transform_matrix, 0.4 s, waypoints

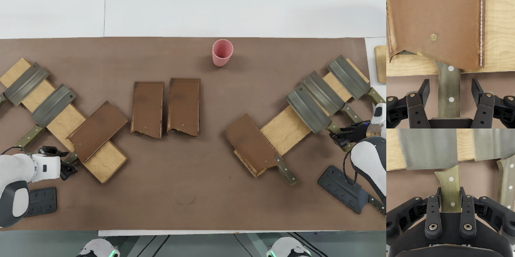R 507 -543 74, 12 7 -99, 52 -85 0, 34. L 414 462 43, 8 -8 -99, -72 -69 0, 63. Camera 436 -8 860, 12 0 -99, -1 -100 0
right matrix: 0.846 0.521 0.116 0.507 0.516 -0.854 0.073 -0.543 0.137 -0.002 -0.991 0.074; gripper: 0.034
left matrix: 0.688 -0.721 0.076 0.414 -0.717 -0.693 -0.079 0.462 0.109 0.000 -0.994 0.043; gripper: 0.063

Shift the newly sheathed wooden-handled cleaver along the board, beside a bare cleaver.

right matrix: 0.846 0.521 0.115 0.506 0.516 -0.854 0.072 -0.543 0.136 -0.002 -0.991 0.074; gripper: 0.000
left matrix: 0.698 -0.712 0.076 0.421 -0.709 -0.702 -0.069 0.458 0.103 -0.006 -0.995 0.042
